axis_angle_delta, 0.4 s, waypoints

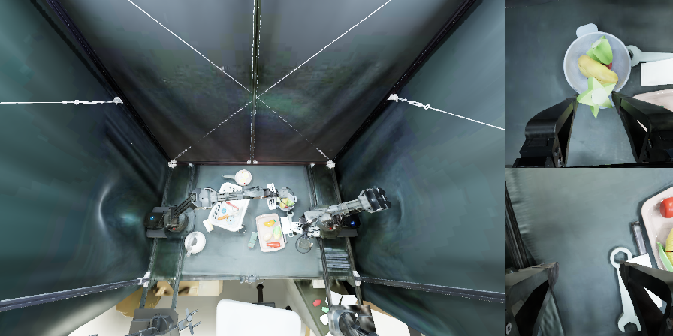R -98 -280 131, -28 -6 -96, 23 97 -12, 56. L 123 -160 107, 10 -58 -81, -99 -6 -8, 41. Camera -231 25 1269, 44 -2 -90, -1 -100 2

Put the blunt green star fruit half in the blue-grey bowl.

right position: 0.0 0.0 0.1; rotation: -0.17 0.92 0.36 0.8; gripper: 5.6
left position: 0.4 -2.4 -2.8; rotation: -0.66 0.09 0.75 0.7; gripper: 0.1
